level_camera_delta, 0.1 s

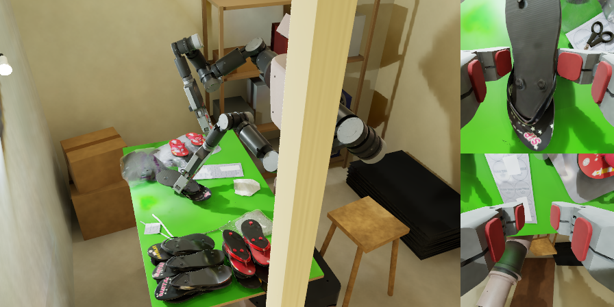R -93 971 1576, 34 92 -18, 0 19 98, 46. L -202 1066 1328, -44 87 22, 46 1 89, 38. Camera 1120, 0 56 83, 100 0 0

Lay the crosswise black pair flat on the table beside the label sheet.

R500500500500500500499 L500500500500500500464
